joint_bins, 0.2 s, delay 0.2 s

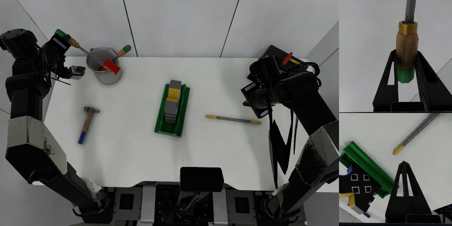R joints 21 108 -111 73 2 78, 324 -198 172, 30 14 -95, -79 -53 -32, 0. L joints 15 105 -104 21 -20 143, 477 398 306, 93 -10 -36, -17 74 -65, 23. Camera 8 42 824, 39 3 -92, 3 -100 -2

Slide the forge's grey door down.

125 129 131 118 113 112 0 130 139 108 137 141 126 0
